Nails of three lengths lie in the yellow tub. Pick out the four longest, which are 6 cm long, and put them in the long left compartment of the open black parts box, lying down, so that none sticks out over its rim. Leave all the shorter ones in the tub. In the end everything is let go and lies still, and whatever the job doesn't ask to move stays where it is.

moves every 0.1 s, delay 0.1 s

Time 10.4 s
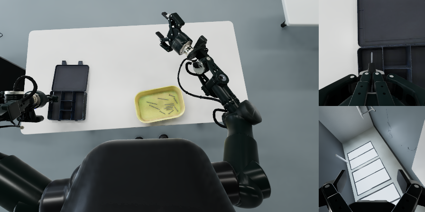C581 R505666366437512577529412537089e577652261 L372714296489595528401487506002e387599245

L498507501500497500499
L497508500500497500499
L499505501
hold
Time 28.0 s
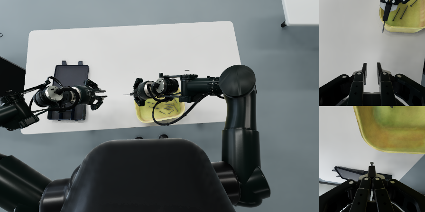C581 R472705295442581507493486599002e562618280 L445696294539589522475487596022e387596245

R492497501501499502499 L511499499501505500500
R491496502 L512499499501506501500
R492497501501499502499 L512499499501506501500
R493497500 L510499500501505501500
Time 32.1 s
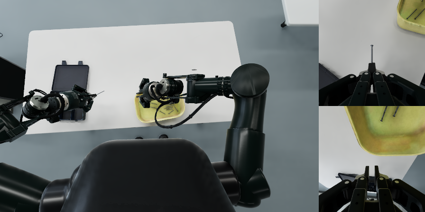C581 R482701293451587508499490599012e568614280 L430697293538586534446491584003e381596234

R518507495498504495500e500487500 L461504498499483497499
R517506497499503495500 L461505498498483497499
R518507496498504496500 L461506498498483497499
R518508496498504495500 L461507498498484497499
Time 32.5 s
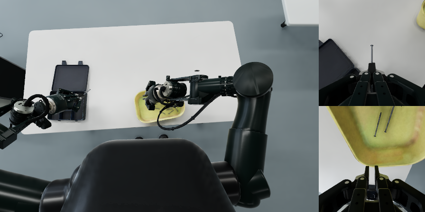C581 R490704291457590508505493600012e569611280 L415698293533585541427496568003e378596227

R518510495498504495500e497490500 L462507497499484497499
R516510494498504495500e494488501 L462508498499484497499
R516509496499503495500 L461509497498483497499
R515510495499504495500 L462510498498483497499
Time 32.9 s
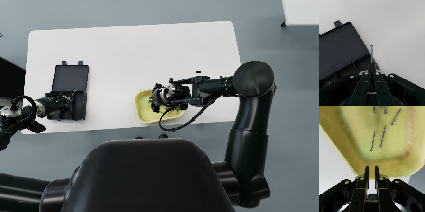C581 R497708289464593508510496599012e569608280 L400701293527584547413501549003e377597223

R516513495498505495500 L463511498498484497499
R514514494497504495500e491495502 L464513497498485497499
R514515494498504495500e487494502 L465514497499485497499
R506507500 L479509497499491498499
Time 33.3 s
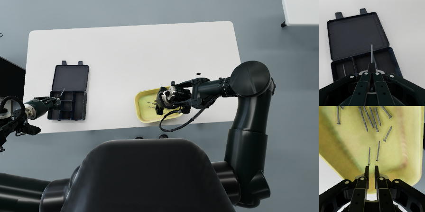C581 R503713286472596506517498599012e568609280 L386705293520584551404507527003e376599223

R504507499499501498500 L483509497498492498499
R505509498499502497500 L481510499499490498499
R507511497498502497500e490499501 L480511499499491499499
R504507498e490496501 L489507499499495499499
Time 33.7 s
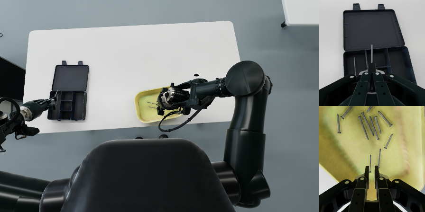C581 R505717285476597506520499598012e565609280 L377709292515584552401510513003e376602224

R502505501500501498500 L493507500500496499499
R501506499 L493509500500495499499
R501506499500501499500 L493509499499495499499
R501505499499501499500 L494507500500496499499
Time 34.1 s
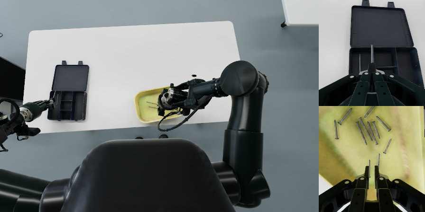C581 R506719285478597506521499598012e562608281 L374712292513584553401512505003e376604225

R501505500499501499500e492499501 L495506500500497499499
R502505499499501498500e491498501 L495506500499497499499
R501504500 L495506500500497499499
R500503500500501499500 L496506500500497500499
